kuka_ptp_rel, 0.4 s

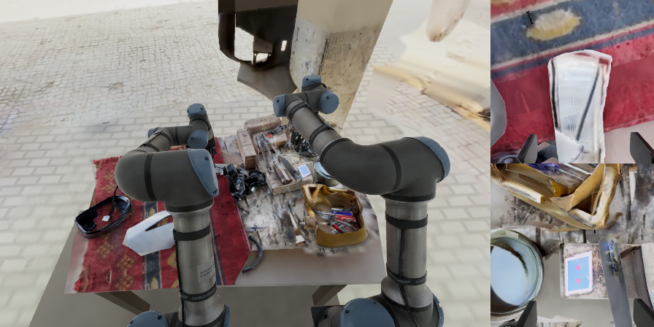R joints -79 -127 -65 -93 89 -183, 680 -284 198, -26 -6 -96, -23 97 0, 88. L joints -87 -131 -78 -62 82 -84, 729 147 90, -1 -14 -99, 100 -5 0, 87. Camera -73 33 1000, 65 -3 -76, -5 -100 0

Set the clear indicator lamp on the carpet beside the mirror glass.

L: PTP_REL {A1 -0.37, A2 -3.07, A3 -1.94, A4 5.26, A5 -0.01, A6 -1.72}
L: GRIP(87.6)
